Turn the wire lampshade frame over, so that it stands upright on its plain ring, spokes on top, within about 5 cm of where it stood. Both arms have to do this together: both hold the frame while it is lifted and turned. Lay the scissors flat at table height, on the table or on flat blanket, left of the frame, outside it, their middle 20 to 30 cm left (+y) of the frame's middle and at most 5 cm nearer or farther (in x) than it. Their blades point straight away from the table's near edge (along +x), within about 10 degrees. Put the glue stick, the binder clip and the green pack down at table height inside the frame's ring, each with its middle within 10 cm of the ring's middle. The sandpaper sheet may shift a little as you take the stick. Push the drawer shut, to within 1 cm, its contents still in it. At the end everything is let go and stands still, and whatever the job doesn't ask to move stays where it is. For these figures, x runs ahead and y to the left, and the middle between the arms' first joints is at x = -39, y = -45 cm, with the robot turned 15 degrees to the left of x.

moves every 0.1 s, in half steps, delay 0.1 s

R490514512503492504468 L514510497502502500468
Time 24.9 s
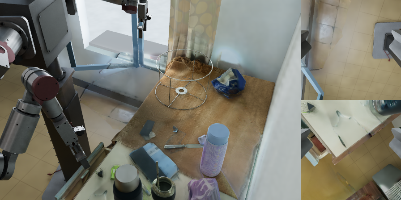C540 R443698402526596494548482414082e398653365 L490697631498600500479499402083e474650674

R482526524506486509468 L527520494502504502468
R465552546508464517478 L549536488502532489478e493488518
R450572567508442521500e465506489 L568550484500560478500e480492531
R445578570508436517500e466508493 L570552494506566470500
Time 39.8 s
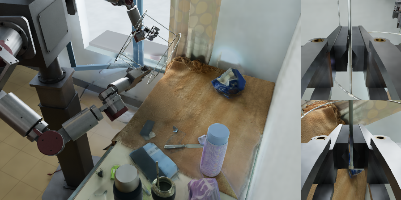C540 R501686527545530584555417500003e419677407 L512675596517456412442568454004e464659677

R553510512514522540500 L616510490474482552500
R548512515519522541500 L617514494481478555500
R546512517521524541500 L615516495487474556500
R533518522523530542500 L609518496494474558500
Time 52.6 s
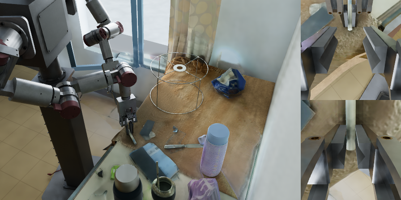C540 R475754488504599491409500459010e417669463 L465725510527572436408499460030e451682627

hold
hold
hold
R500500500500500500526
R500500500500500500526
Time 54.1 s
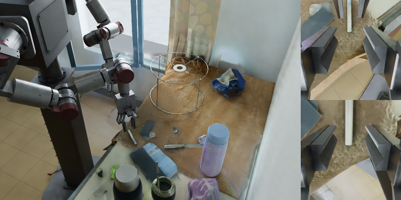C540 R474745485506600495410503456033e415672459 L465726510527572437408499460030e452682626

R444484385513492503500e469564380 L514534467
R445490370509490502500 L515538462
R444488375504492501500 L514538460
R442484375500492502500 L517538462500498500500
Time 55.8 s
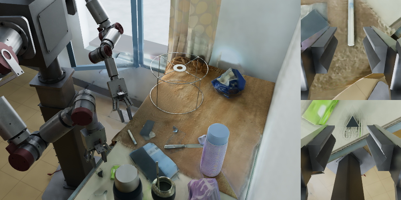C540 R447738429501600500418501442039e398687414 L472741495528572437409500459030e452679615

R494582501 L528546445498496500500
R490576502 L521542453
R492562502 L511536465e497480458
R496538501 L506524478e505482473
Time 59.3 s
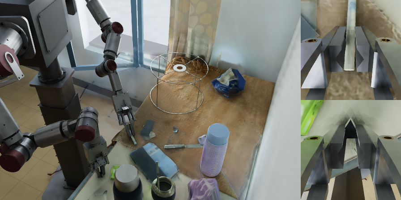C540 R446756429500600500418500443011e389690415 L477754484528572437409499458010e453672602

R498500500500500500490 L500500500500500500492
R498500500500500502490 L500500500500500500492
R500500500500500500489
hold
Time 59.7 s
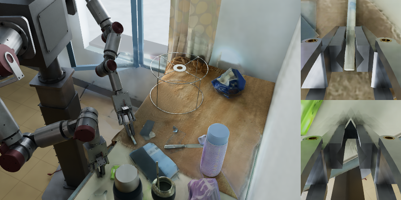C540 R446756429500600500418500443012e389690415 L477754484528572437409499458010e453672603

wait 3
R502484500 L497482507
R500468500 L494466511
R515458534500508502490 L499434535502504500492
R532454565500514502490 L501408557504508497492
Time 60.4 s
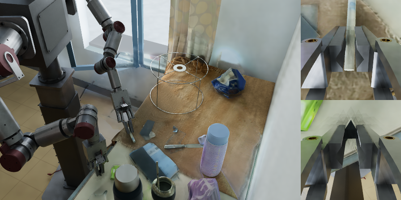C540 R446752430499600500417499444012e391690416 L475749486527572436409499460010e457671606

R548466594500516500490 L516404576506498499492
R555484607500520502490 L518406588508490500492
R558490615502520500490 L520412596506482499492
R558492615500520498490 L521420602506476499492
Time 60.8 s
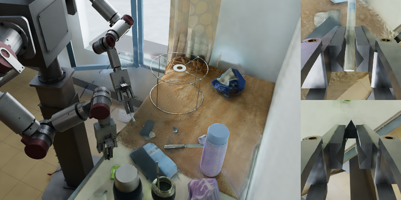C540 R455747448497600500409497458012e404687430 L477729502529575441410501457010e468667617

R558496613500522498490 L522438610506472499492
R560498612502522498490 L526450615504470499492
R559504608501524496490e547456560 L535474619502464498492
R558510603501526496490e545452552 L537498623502458498492
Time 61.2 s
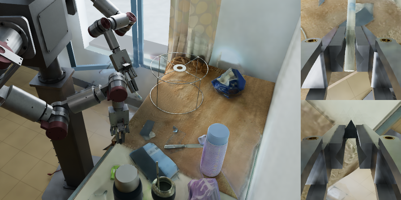C540 R467748471498600500403498476012e413680447 L483715526542576451422503438010e470668625

R538524564502512498490 L541526618500456498492
R517536531500502498490 L546548613500454498492
R506530509 L549572602500454498492
R503516504 L553586589500454498492
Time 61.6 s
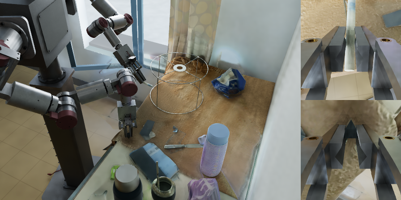C540 R473753483500600501401500485012e418674453 L493721549558575467448503415010e465674634

R500506502e505504485 L560594572498460498492
Re507504482 L565596556495464497492
R503500495 L579588539498474498492
L592580520498484500492
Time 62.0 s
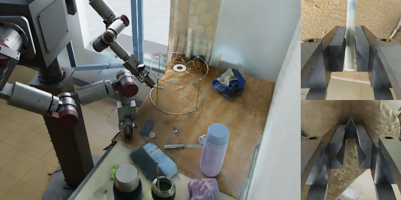C540 R473755483500600500401500485012e419674452 L507741563566573483475501403010e459678640

L583556506498492500492
L564540495
L537522492
L517510494
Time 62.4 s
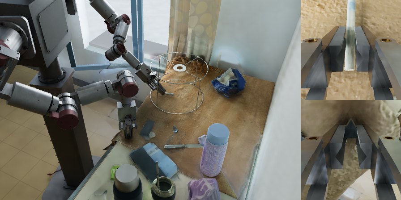C540 R473755483500600500401500485012e419674451 L522753565567573487480501402010e461677640

L505504497
Re504502489
Re504502489
hold
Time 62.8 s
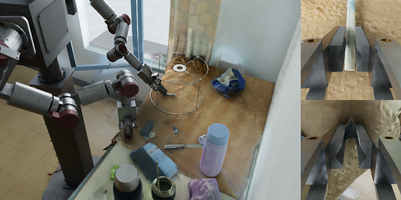C540 R473755484500600500401500485012e420674451 L523753565567573487480500402010e461676639

hold
hold
hold
R500500500500500500524 L500500500500500500526
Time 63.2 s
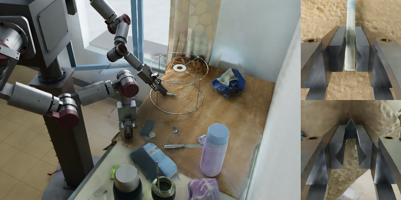C540 R474755483500600500401500485012e420674450 L523753565567573487480500402010e461676639

R500500500500500500524 L500500500500500500526
R498500500500500500518 L500500500500500500519
hold
hold
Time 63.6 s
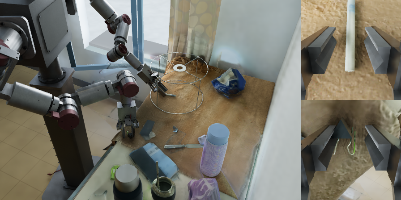C540 R473755483500600500401500485033e420674450 L523753565567573487480500402033e461676639

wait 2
R500480500 L488488502
R500462500 L478476504
R495448464500504500500 L445472503
R485440428500506502500 L416470501498504500500
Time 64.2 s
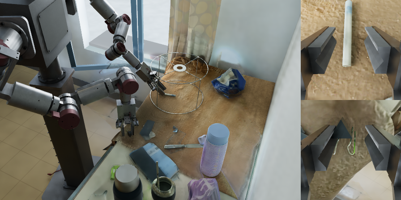C540 R473749482500600500401500485033e420674449 L520749565567573487481500402034e461677640

R480456394500510502500 L406476468498524502500
R474476375500512500500 L408478439499540504500
R470484365500512500500e478528402 L422476418498550502500
R470482363498510500500e477520399 L436478405498556500500
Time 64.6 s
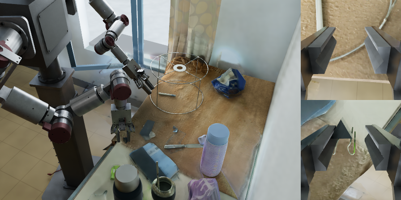C540 R469740460499600501400500492033e418679435 L500744555561574472460498408034e459678642

R471484367498510498500 L447480401498554500500
R474484375500512498500 L452480395498550498500
R480496410498508500500 L455482391498550498500
R486506444 L457484390495550497500
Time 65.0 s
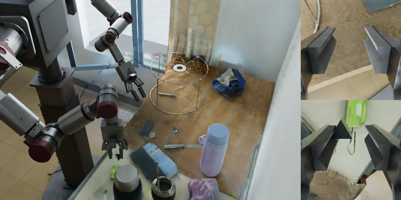C540 R464737435500600501400500499033e413682418 L488740533545573449426498432034e465674641

R493504475 L455486391493550497500
R496502491 L451492392495550497500
R500500498 L456494395491550494500
L457498401489550494500
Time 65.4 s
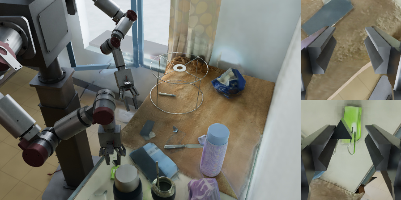C540 R462737430500600500400500500033e411682414 L477739510523570432406498466034e471667632

L470506435493530497500
L487504458498512498500
Re500498488 L492504479
Re500498488 L497498495
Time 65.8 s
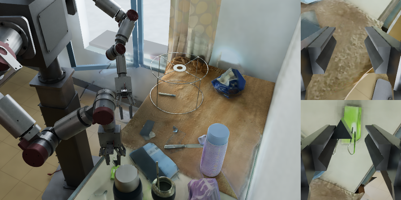C540 R462738430500600500400500500033e411682414 L471740498511567426401499485034e473664625

hold
hold
hold
hold
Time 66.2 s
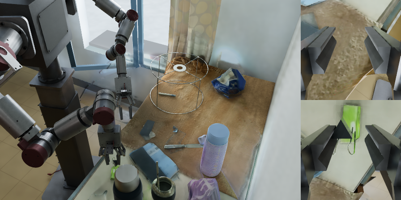C540 R462738430500600500400500499033e411682413 L471740497510567426401499485034e474664624

R502504512
R505508524
R510514547502496500500
R516520568502492498500
R517524582500492500500
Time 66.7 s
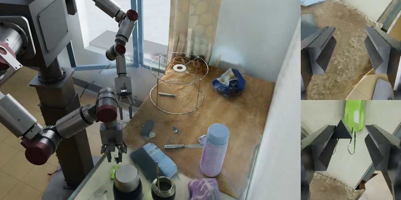C540 R463740437500600501400500498033e412682417 L471740497510567426401499485034e474664624

R516524591500492500500
R519518592500492500500
R517516592500492500500
R517512594502492500500
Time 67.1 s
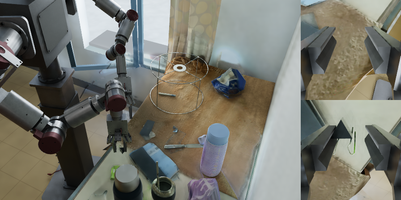C540 R467745454500600500400500493033e415681429 L471740497510567426401499485034e474664624

R515510595502492500500
R515516593500492498500
R515522591500492500500
R512530567500494500500
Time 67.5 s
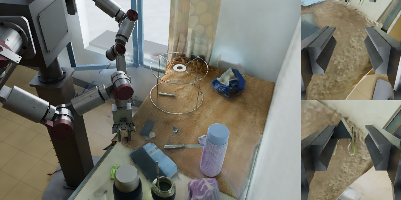C540 R470749473500600500401500487033e418678441 L471740497510567426401499485034e474664624

R511532545
R507524523
R504512507e507496494
R500506502e506500491
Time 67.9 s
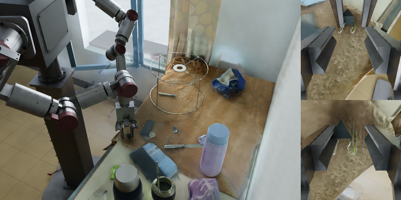C540 R472754482500600500401501485033e420676447 L471740497510567426401499485034e474664624

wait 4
R500502500
hold
R500502500
R502504500
R502504500
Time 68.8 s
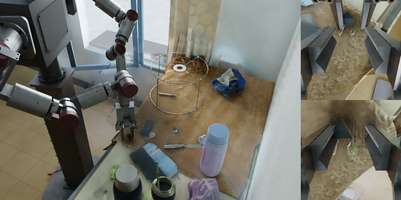C540 R472755482501600500401501485033e420676446 L471740497510567426401499485034e474664624

R502504502
R502504502
hold
R502502500
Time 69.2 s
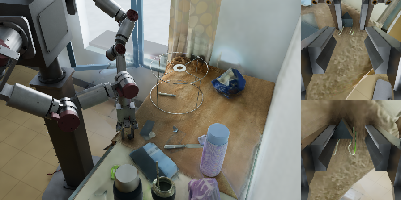C540 R473756482501600500401501486033e421675446 L471740497510567426401499485034e474664624

R502504500
R502504502
R502504502e507498493
R502504500e508498490
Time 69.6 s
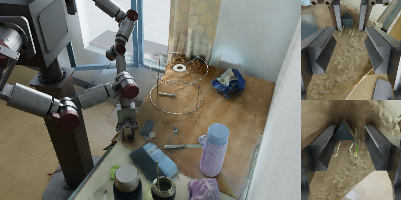C540 R473756482501600500401501486033e421675446 L471740497510567426401499485034e474664624

R504500497
hold
hold
hold
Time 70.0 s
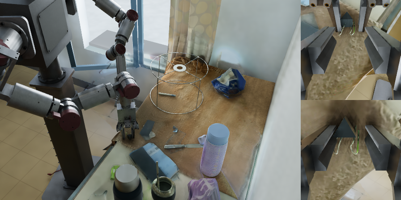C540 R473757482500600501401501485033e422675445 L471740497510567426401499485034e474664624

hold
R500502500500500500519
R500502500500500500519
R500500500500500500511
hold
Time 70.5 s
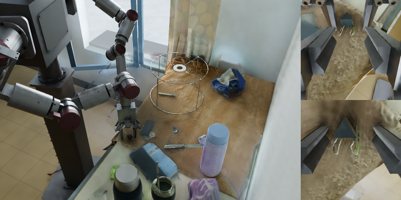C540 R473757482501600501401501485051e422675445 L471740497510567426401499485034e474664624

hold
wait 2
R500480500
R500462500
R494444471500502502500
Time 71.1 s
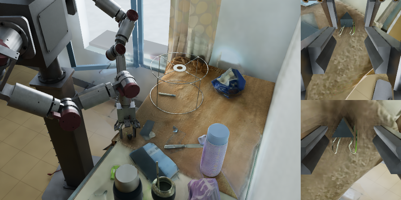C540 R473754482500600500401500485051e422675444 L471740497510567426401499485034e474664624

R488434439500506502500
R480452402500510502500
R473472377500512502500
R471480367498512500500
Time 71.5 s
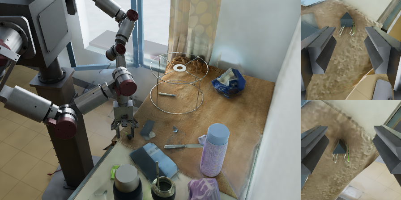C540 R471742467500600501400500490051e422676435 L471740497510567426401499485034e474664624

R471480367498512500500
R472480373500512500500
R473482377500514500500
R480494410498510500500
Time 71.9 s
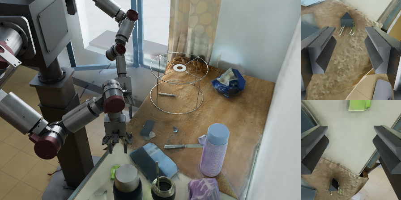C540 R465737441500600501400500499051e416680417 L471740497510567426401499485034e474664624

R486504444
R493504475
R498500490
hold
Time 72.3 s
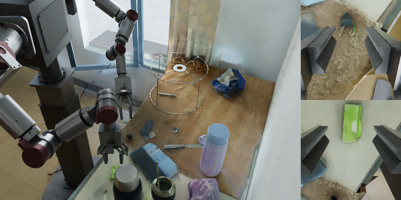C540 R462737430499600500400499502051e412680409 L471740497510567426401499485034e473664624

hold
R500514502502500498500 L504508489500500500509
R498528502 L508518480500500500509
R494556501 L512536459498502500505
R495580503500502500500 L515552442498506500500
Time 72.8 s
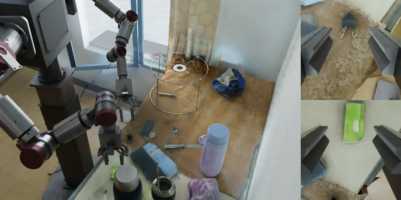C540 R463742431501600501400501502051e410682409 L473743494511567426401499485041e472664621

R493574504 L507548443
R494560501 L504536450
R496538501 L498522470
R496518501 L494508483
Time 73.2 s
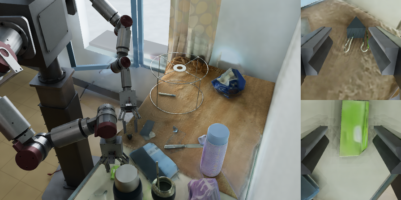C540 R462755431501600501400501503051e405685410 L476752484509566426401500487042e466666609

R500506500 L496504493
hold
hold
hold
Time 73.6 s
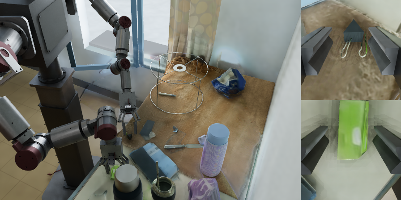C540 R462757431501600501400501503051e404685410 L476752482509566425401500488042e465666607

R500500500500500500460 L500500500500500500460
R500500500500500500460 L500500500500500500460
R500500500500500500461 L500500502500500500473
R500500500500500500469 L500500500500500500485
